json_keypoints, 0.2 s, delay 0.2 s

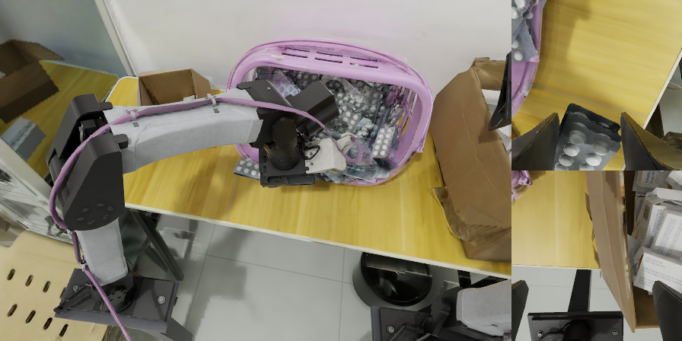R 276 -359 313, 47 -2 -88, -3 -100 0, 87. L 253 26 127, 22 -19 -96, -97 -12 -20, 43. Camera -121 17 716, 54 7 -84, 12 -99 0
{"right": {"points": [218.9, -356.9, 418.8, 277.2, -305.7, 312.8, 273.9, -412.7, 313.3]}, "left": {"points": [226.8, 48.9, 241.5, 222.4, 22.7, 120.3, 283.9, 30.2, 132.9]}}

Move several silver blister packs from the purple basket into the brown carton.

{"right": {"points": [218.9, -356.9, 419.0, 277.3, -305.7, 313.0, 274.0, -412.6, 313.6]}, "left": {"points": [215.9, 96.3, 273.7, 248.1, 82.3, 158.5, 265.8, 89.6, 164.3]}}
